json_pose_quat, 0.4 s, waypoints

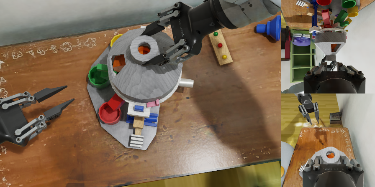R 532 -2 262, -11 70 -71, 99 16 0, 51. L 445 145 265, 50 -85 -14, 86 51 0, 27. Camera 308 -7 864, 23 2 -97, 0 -100 -2
{"right": {"position": [0.532, -0.002, 0.262], "rotation": [0.291, -0.597, -0.705, -0.248], "gripper": 0.051}, "left": {"position": [0.445, 0.145, 0.265], "rotation": [0.570, 0.375, 0.655, -0.324], "gripper": 0.027}}

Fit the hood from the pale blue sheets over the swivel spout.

{"right": {"position": [0.532, -0.002, 0.256], "rotation": [0.291, -0.597, -0.706, -0.247], "gripper": 0.010}, "left": {"gripper": 0.028}}
